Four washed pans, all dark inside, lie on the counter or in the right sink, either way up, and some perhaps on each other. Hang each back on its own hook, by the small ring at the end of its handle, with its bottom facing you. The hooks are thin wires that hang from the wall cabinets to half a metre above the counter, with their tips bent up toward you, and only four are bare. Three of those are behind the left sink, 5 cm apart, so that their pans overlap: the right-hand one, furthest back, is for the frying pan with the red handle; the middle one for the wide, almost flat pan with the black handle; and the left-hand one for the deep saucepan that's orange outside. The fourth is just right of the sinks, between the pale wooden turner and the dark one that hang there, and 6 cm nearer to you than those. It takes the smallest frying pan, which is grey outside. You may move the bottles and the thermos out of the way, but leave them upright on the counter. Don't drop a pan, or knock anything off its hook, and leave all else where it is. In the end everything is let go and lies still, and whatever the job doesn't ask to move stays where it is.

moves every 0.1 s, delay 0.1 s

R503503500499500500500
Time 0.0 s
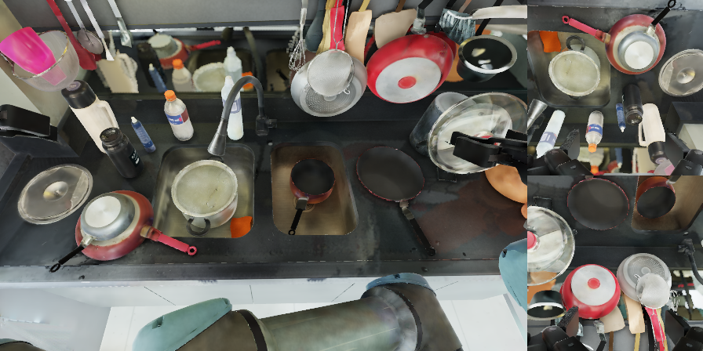C557 R591588328498555583400500498088 L409584324500587548400501497087

R510512499495499502500
R521526498490498504500
R530541497485496506500
R536555497481495506500
R537569497477493507500
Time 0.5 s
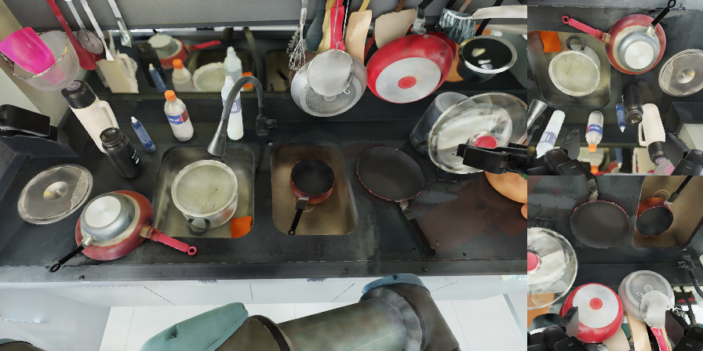C557 R599598327493566575400495495088 L409584324500587548400501497087

R536580496475492506500
R533588495473491505500
R528593493472490504500
R521593491472489503500
R515589489474488502500
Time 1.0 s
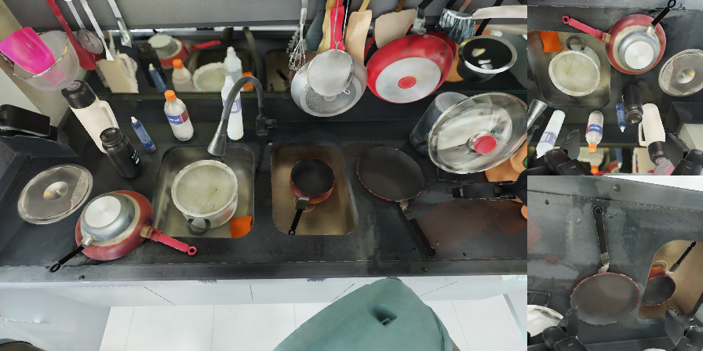C557 R615641325477591535403481485088 L409584324500587548400501497087

R510580488477489501500
R506568489481490500500
R503552490485492500500
R501532493491495500500
R500514497496498500500
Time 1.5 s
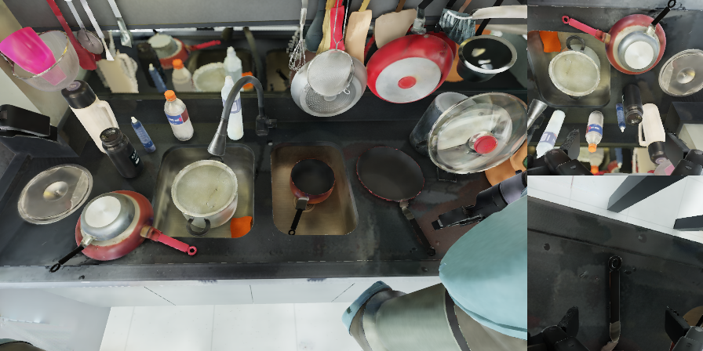C557 R618669320474596505406476477088 L409584324500587548400501497087

R500503500
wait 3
L501500503
L503501513
L506503527502500500500
L510506541504500500500
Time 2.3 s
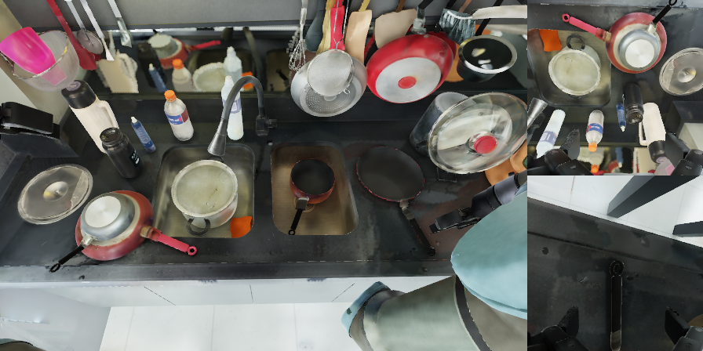C557 R618671320474597503406476477088 L409585326500587549400501497087

L512509552505500500500
L515514562505501501500
L516519569505501501500
L517524574506500501500
L518530576506500500500
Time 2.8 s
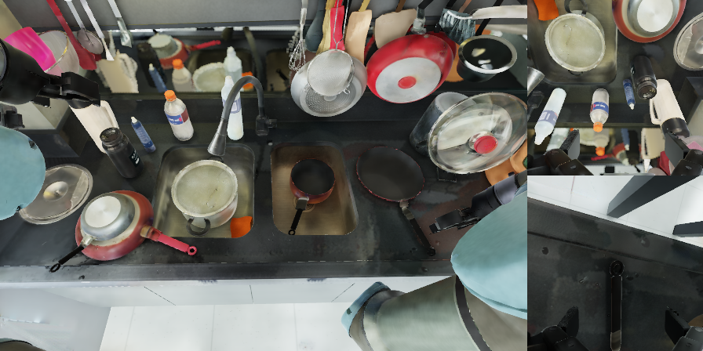C557 R618671320474597503406476477088 L416592356500583556400501498087

L518536576507500500500
L518541574507501500500
L516546570507500501500
L515550565507500501500
L513551559507500500500
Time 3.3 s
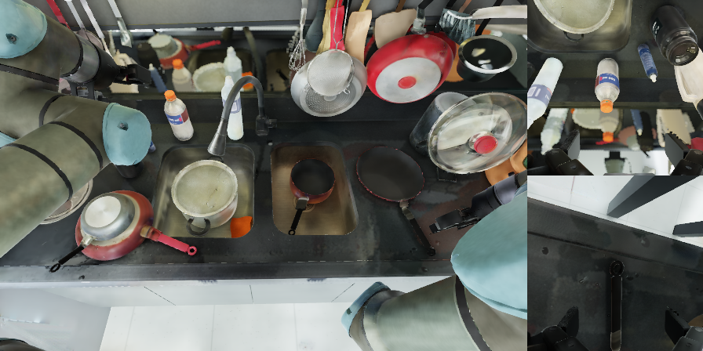C557 R618671320474597503406476477088 L424608387499576565400500499087

L511552551506500500500
L509551543506500500500
L507547536505500501500
L506542529505500501500
L504536521503500501500
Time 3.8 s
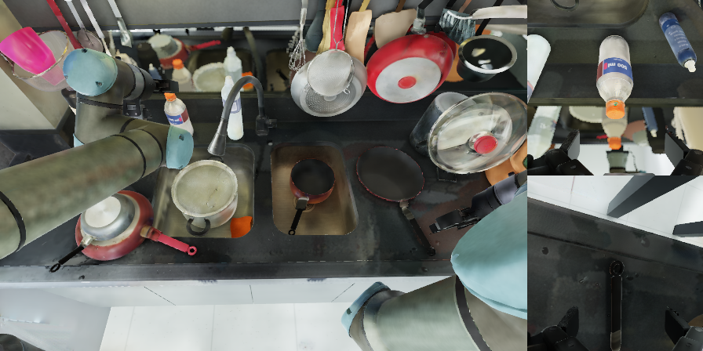C557 R618671320474597503406476477088 L428631408499569572400500499087

L503526515503500500500
L502518508
L501508504
L500502501
hold
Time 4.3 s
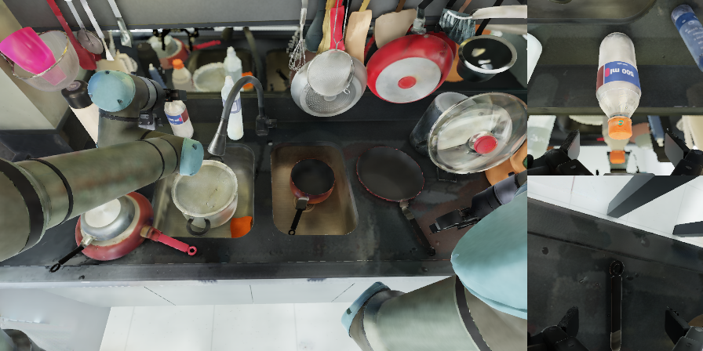C557 R618671320474597503406476477088 L429640414499567574400500499087

hold
hold
L500504505500500500470
L500508509500500500470
L501511513500500500472
L501510513500500500490
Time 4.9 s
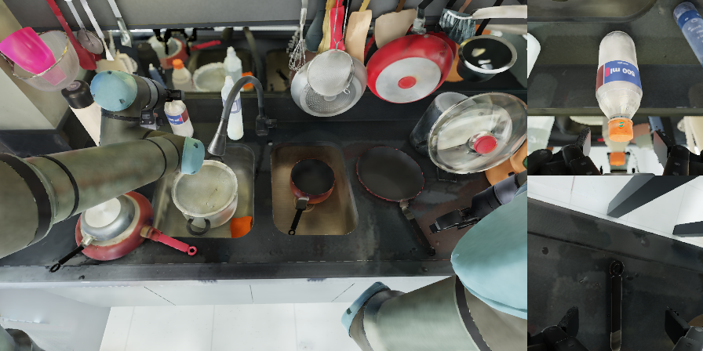C557 R618671320474597503406476477088 L429642416499567574400500499057

L501510513
L500508510
L500508509
L500508508
L500508509
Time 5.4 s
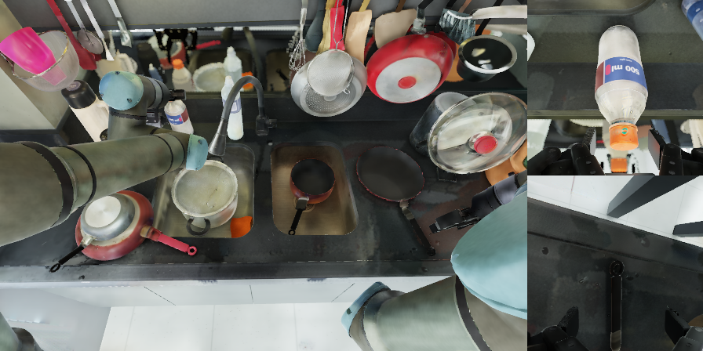C557 R618671320474597503406476477088 L430646421499567574400500499058

L500507508
L500506507
L500504504
L499502502
L499501500500500500460
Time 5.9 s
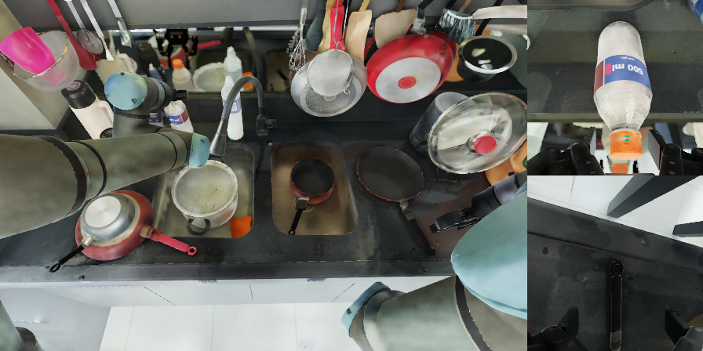C557 R618671320474597503406476477088 L430648423499567574400500499058

L499501500500500500460
L500501500500500500460
L500501500500500500463
L500501500500500500468
L500501500500500500468
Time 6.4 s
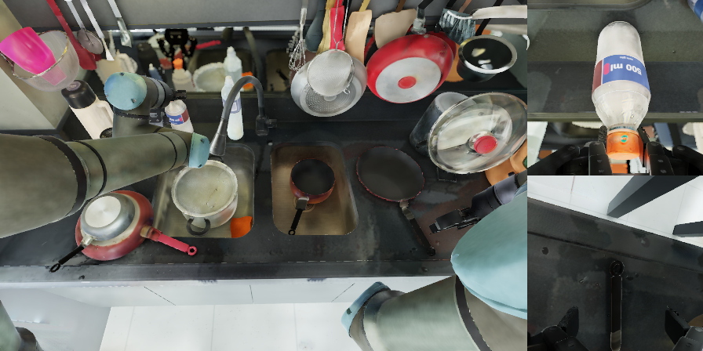C557 R618671320474597503406476477088 L430648424499567574400500499032

L500501500500500500468
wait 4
L500495500
L500490500
L500485500
L500480501
L500478501
L500482501
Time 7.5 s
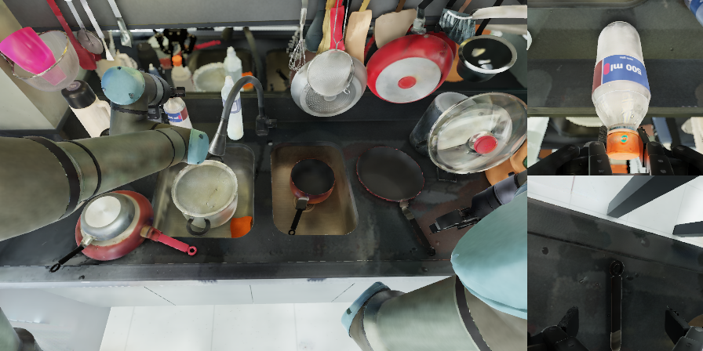C557 R618671320474597503406476477088 L430645423499568574400500499032

L500488501
L500494501
L500495501
L500495501
L500496501
L500497501
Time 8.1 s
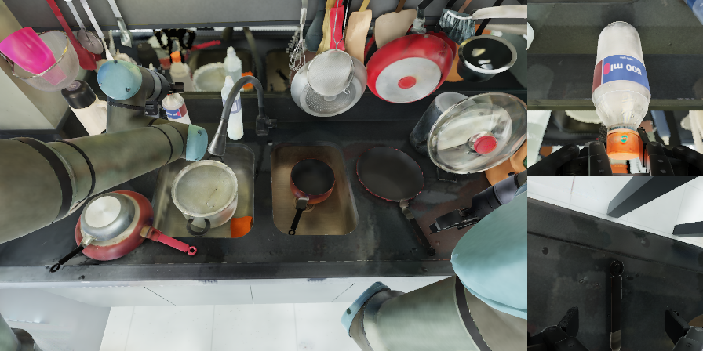C557 R618671320474597503406476477088 L430642423499567574400500499032

hold
hold
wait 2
L499495496
L494483486500497500490
L488468470499495500490
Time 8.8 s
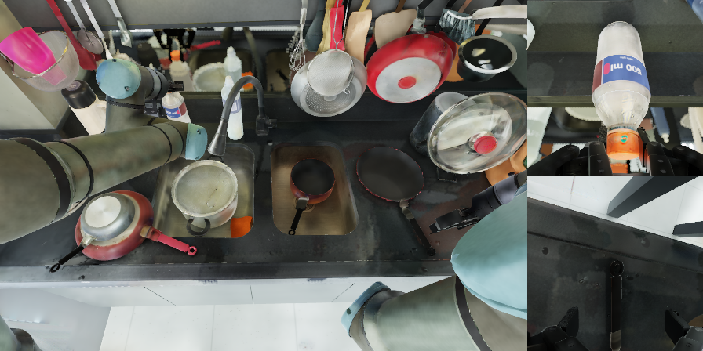C557 R618671320474597503406476477088 L429639422499567574400500498032

L481455454498492499490
L476448440498492499490
L471447429498490499490
L468451423498490500490
L467459421499490499490
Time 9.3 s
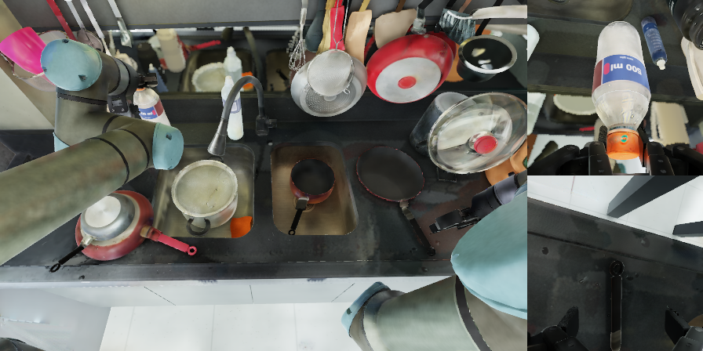C557 R618671320474597503406476477088 L419618398490569572401501486032

L468468425499491500490
L472478433499492500490
L478487448499493500490
L486495467500496500490
L495499486
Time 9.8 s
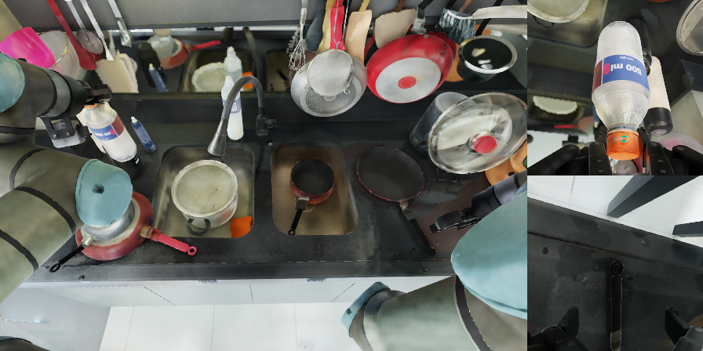C557 R618671320474597503406476477088 L406605368481570569404501473032

L499501497
L501502500
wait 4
L491506498500498500490
L466519491500494500490
L433535479501488500490
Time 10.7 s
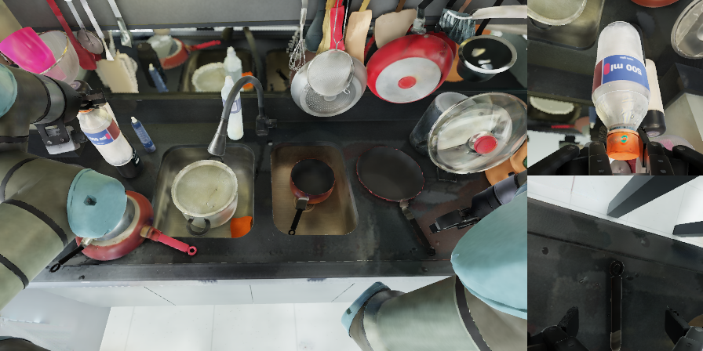C557 R618671320474597503406476477088 L403607365480569569404501471032

L405549462501482501490
L391557443501478501490
L389559425501477501490
L400555413501478501490
L418547411501480502490
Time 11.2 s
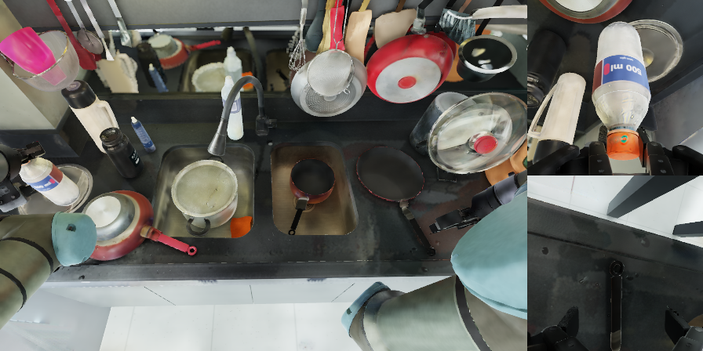C557 R618671320474597503406476477088 L359630342459568561418501443032

L441536422500483501490
L465523448500489501490
L486509477500495500490
L497502495
hold
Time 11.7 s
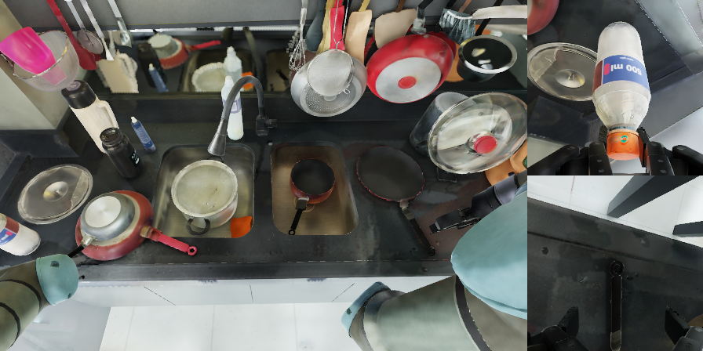C557 R618671320474597503406476477088 L339642316447567552430500428032

hold
hold
L500505500
L500511500
L500514499
L500511499
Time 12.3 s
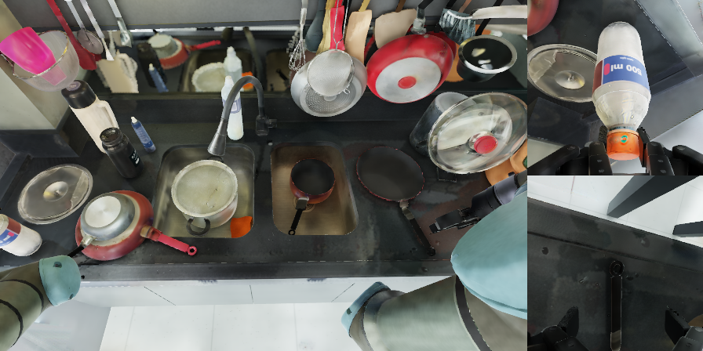C557 R618671320474597503406476477088 L339644316447567552430500428032

L500509499
L500508499
L500506500
L500504500
L500503499
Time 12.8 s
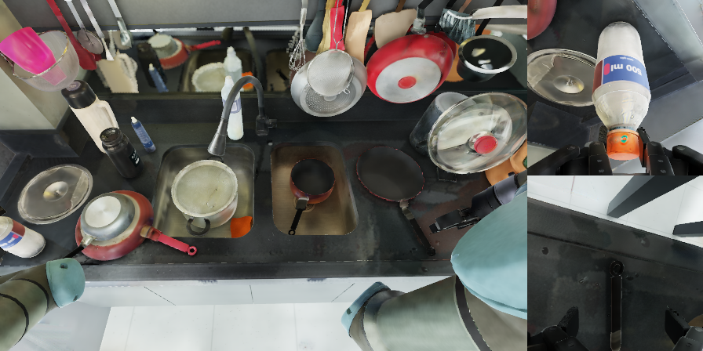C557 R618671320474597503406476477088 L338648316447567552430500428032

L501502499
hold
L500501500500500500522
L500501499500500500522
L500501499500500500522
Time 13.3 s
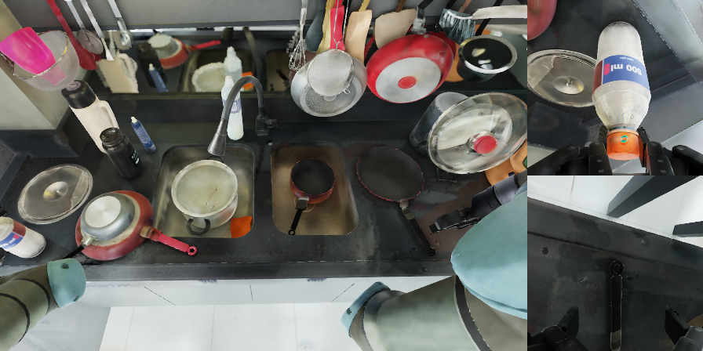C557 R618671320474597503406476477088 L338648316447567552430500428036

L501501499500500500513
hold
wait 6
L501495499
L503489497
L505484496
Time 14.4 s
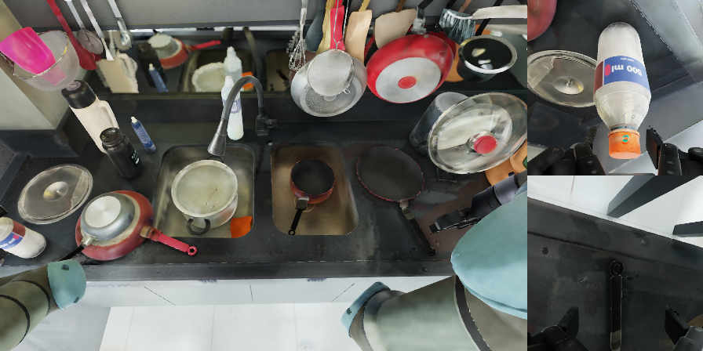C557 R618671320474597503406476477088 L339648316447567552430500428054

L505484496
L505484496
L504484496
L504486497
L502492498
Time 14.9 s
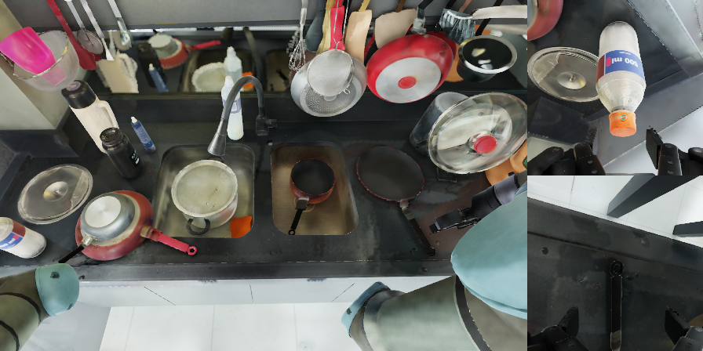C557 R618671320474597503406476477088 L341641314447567552430500428054

L501497500
hold
hold
L505501500497504501500
L517508499491512502500
L533515496484522503500
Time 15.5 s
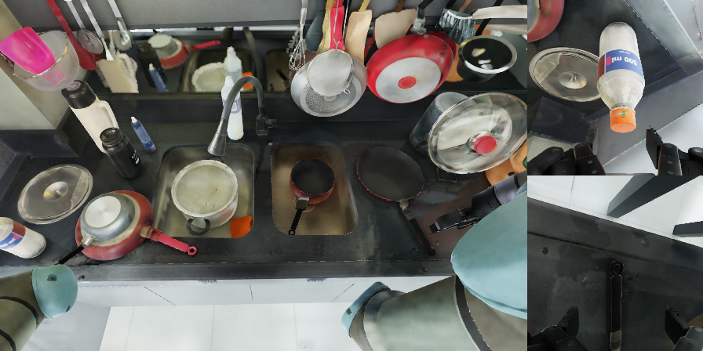C557 R618671320474597503406476477088 L343640313448568552428498430054

L542521492480528504500
L541520490481528504500
L529516492486520503500
L513508496494510502500
L503502499
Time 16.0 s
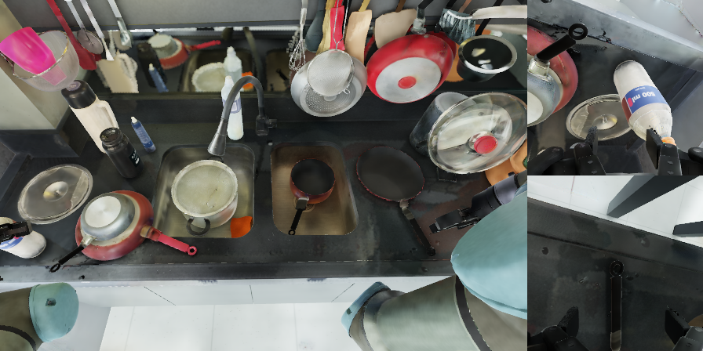C557 R618671320474597503406476477088 L358648310462578549409480463054

hold
hold
hold
L502503500498501500500
L506508502492506500500
L512515505485514501500
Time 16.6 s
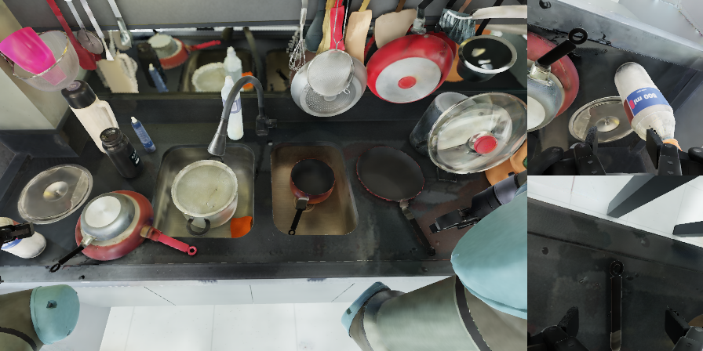C557 R618671320474597503406476477088 L359649310463579549408478466054

L518522507478521501500
L523527505474527500500
L526528502472530499500
L528526498472532497500
L529523496473532495500
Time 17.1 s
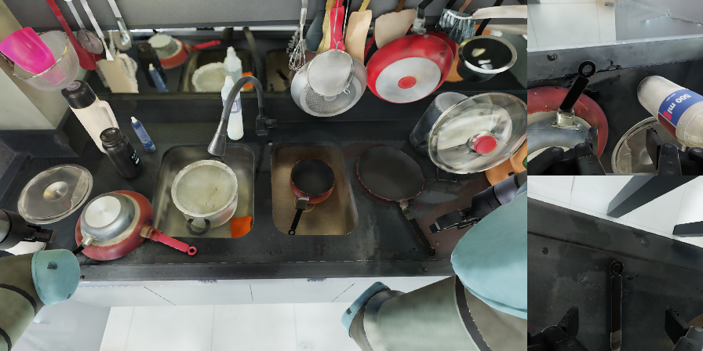C557 R618671320474597503406476477088 L368659311478594527404474512054

L527519494475530494500
L523514493479526494500
L518510493484520494500
L512505495490513495500
L505502498496506498500
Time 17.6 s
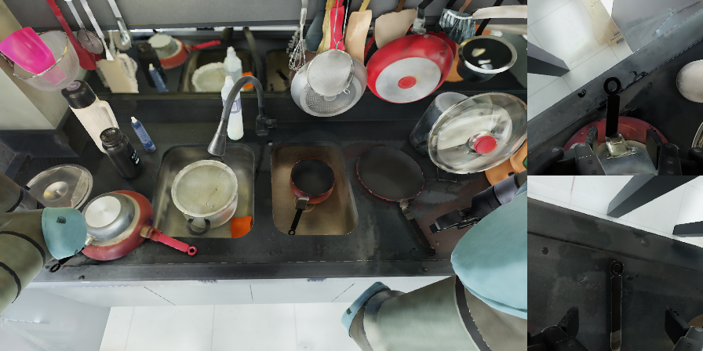C557 R618671320474597503406476477088 L379667308493600498418496557054

hold
hold
hold
hold
L502506500
L503511500
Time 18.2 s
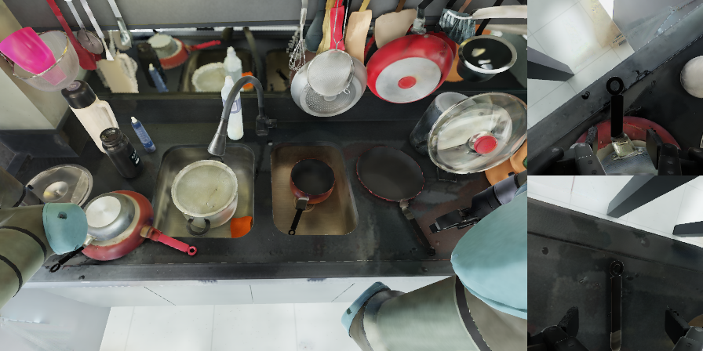C557 R618671320474597503406476477088 L380667308493600498419496559054

L503515499500501500500
L502513499
L502512499500502500500
L502507500
L501507500
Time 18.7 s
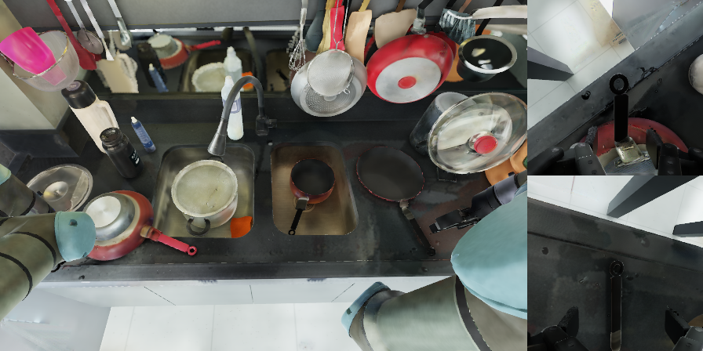C557 R618671320474597503406476477088 L381673308493600498420496560054

L500507500
L499509499
L499508499
L499507499
L499507500
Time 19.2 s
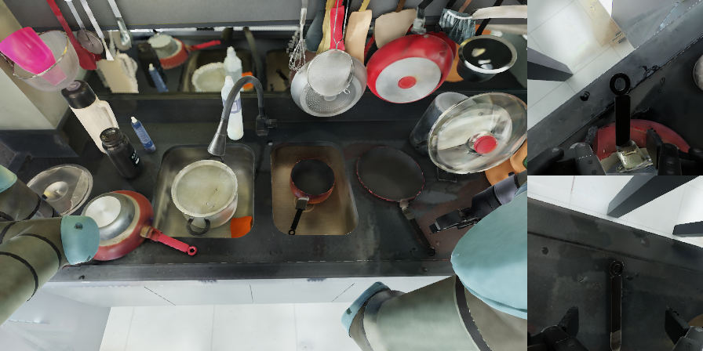C557 R618671320474597503406476477088 L381676308493600498420496560054

L499506500
L499506499
L499505499
L499504499
L500504500
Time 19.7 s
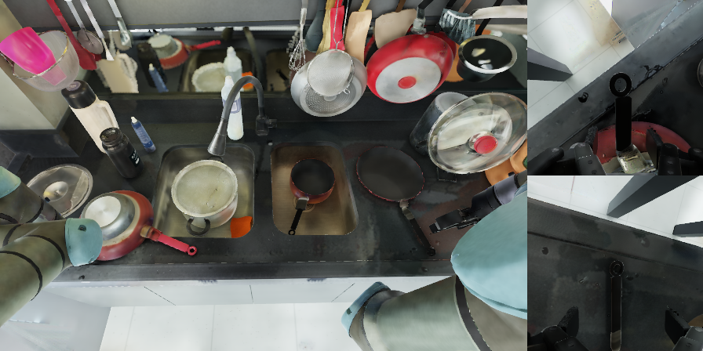C557 R618671320474597503406476477088 L381678308493600498420496560054

L500503499
L500504500
L499503500
L499503500
L499503499
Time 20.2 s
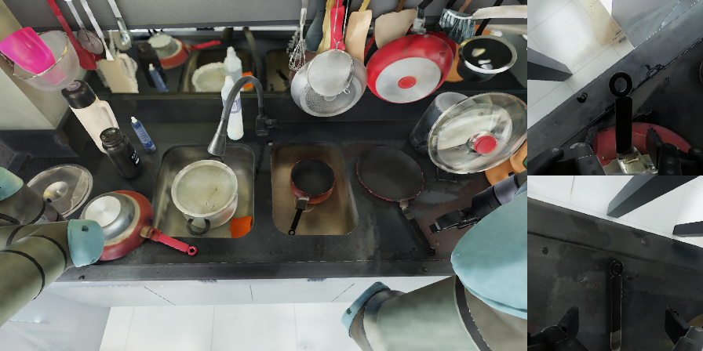C557 R618671320474597503406476477087 L381680308493600498420496560054

L500503499
L500503499
L500503500
L500503500
L499503500
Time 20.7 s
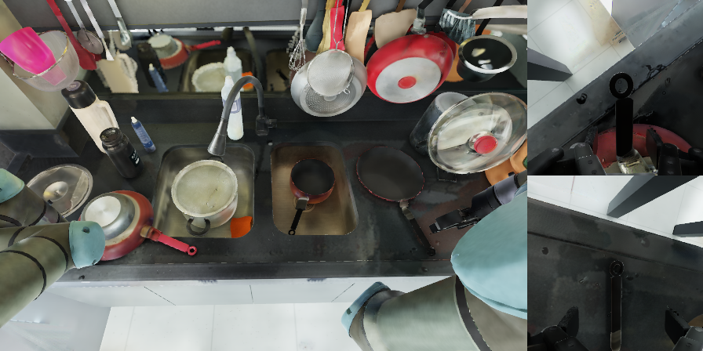C557 R618671320474597503406476477087 L380681308493600498420496560054

L499502499
L499502500
L500502500
hold
hold
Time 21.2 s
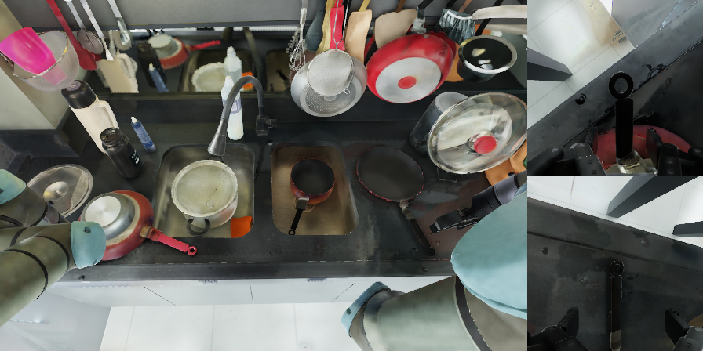C557 R618671320474597503406476477087 L380682308493600498420496560054

L500500499500500500460
L500500499500500500460
L500500500500500500460
L500500500500500500466
L500500500500500500481
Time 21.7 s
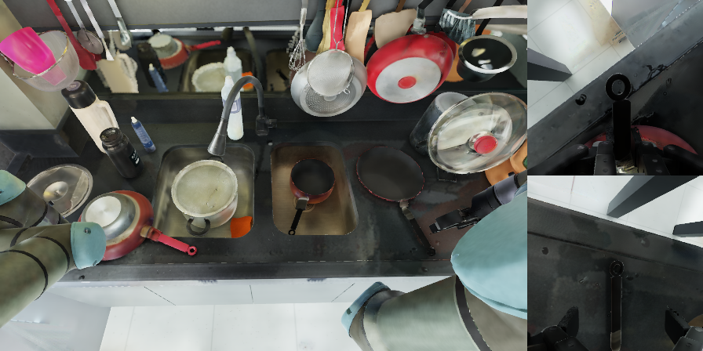C557 R618671320474597503406476477087 L380682308493600498420496560018

L500500500500500500483
L500500500500500500483
L500500500500500500483
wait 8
L500494500
L500488500
L500483501
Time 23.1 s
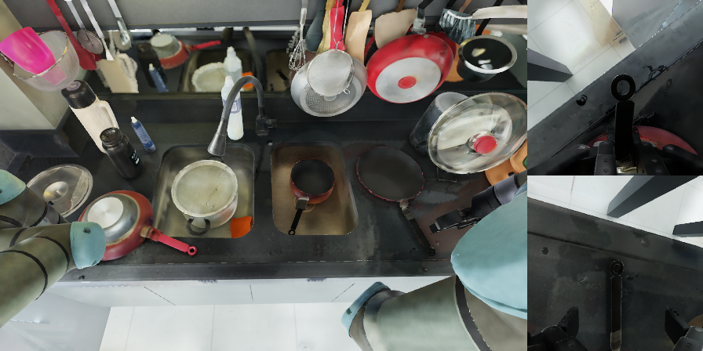C557 R618671320474597503406476477087 L380680307493600498420496560018

L500484501
L500483501
L500484501
L500489501
L500496501
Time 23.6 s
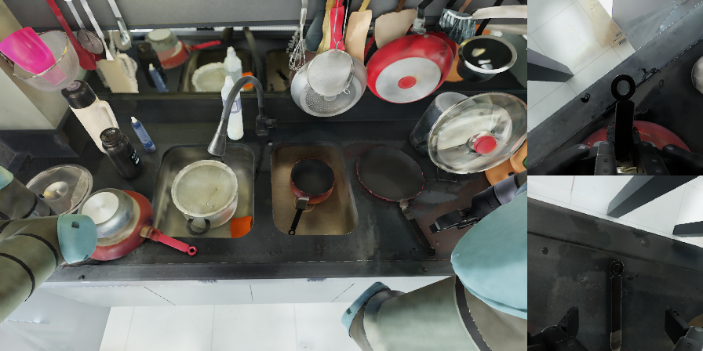C557 R618671320474597503406476477087 L380674307493600498420496560018

hold
hold
L502497505501503501490
L509491516503511504490
L521483532506523507490
L535474545510534511490
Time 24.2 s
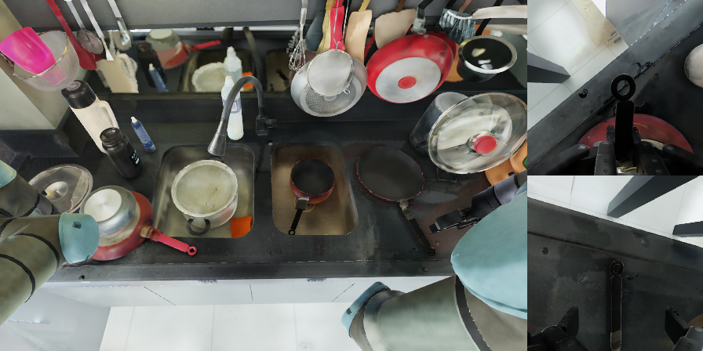C557 R618671320474597503406476477087 L382671311490600500426493567018

L548466553512542513490
L561459554515546515490
L571454551516546515490
L577451544517545515490
L576453534516541514490
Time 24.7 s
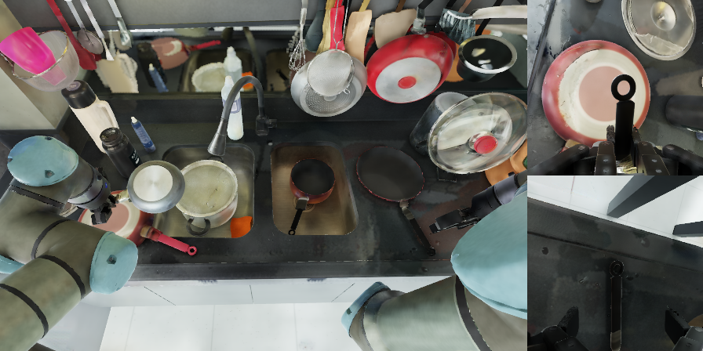C557 R618671320474597503406476477087 L412652336480591537495462592018

L569458524514535511490
L555467515511526508490
L535478508507516505490
L516489503504507502490
L504497501
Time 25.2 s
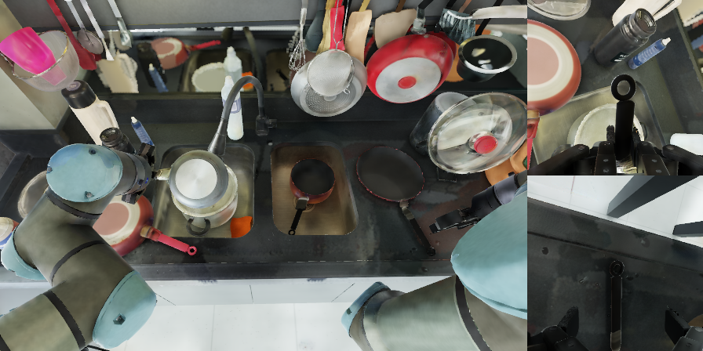C557 R618671320474597503406476477087 L434639343487582556534450580018

hold
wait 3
L502498502
L508492508501503501490
L518482519502507503490
L530473529504510504490
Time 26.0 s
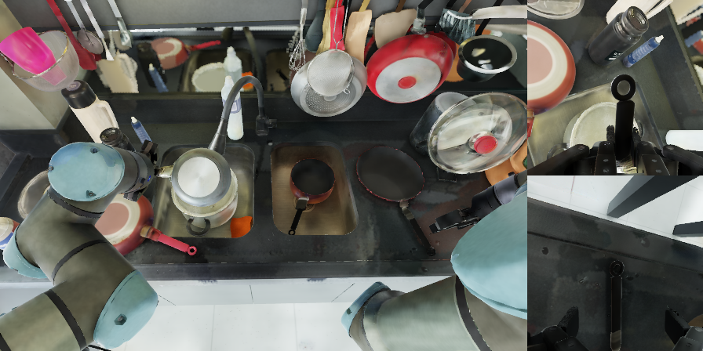C557 R618671320474597503406476477087 L436637345488581558536449578018

L540465538505513505490
L550459545507515506490
L558454551508518507490
L567451555510520508490
L574449558510521510490
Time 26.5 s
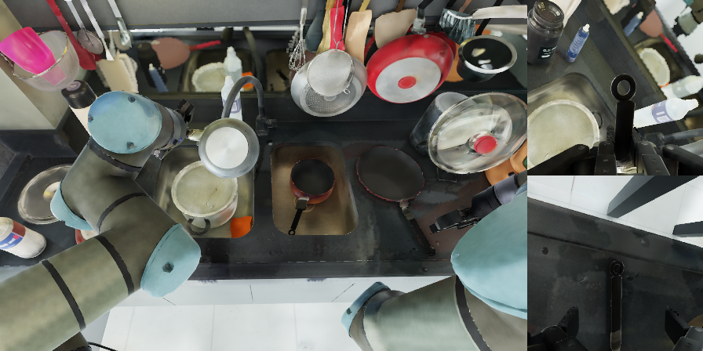C557 R618671320474597503406476477087 L457619364496574568558447562018

L581449560512521512490
L587450560513521512490
L591452558514522513490
L594455555514521514490
L596460551515520515490
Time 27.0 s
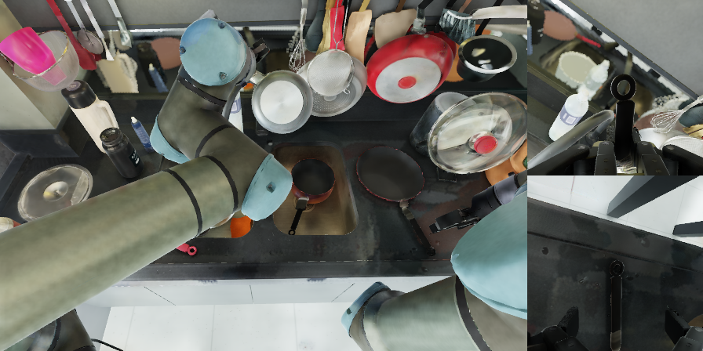C557 R618671320474597503406476477087 L500594394510557581585453523018

L596465546516519515490
L594470540517518515490
L591476534517516515490
L587482528516514514490
L582487523516512514490
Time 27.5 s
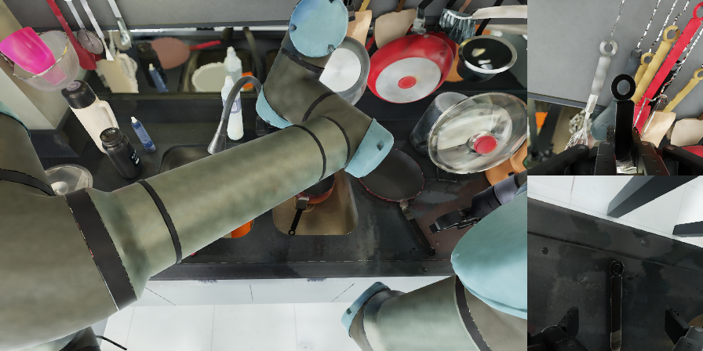C557 R618671320474597503406476477087 L543580412522539590596474487018

L575491518515511513490
L568495513515509513490
L560498508513508511490
L552501504512506510490
L543502502510505508490
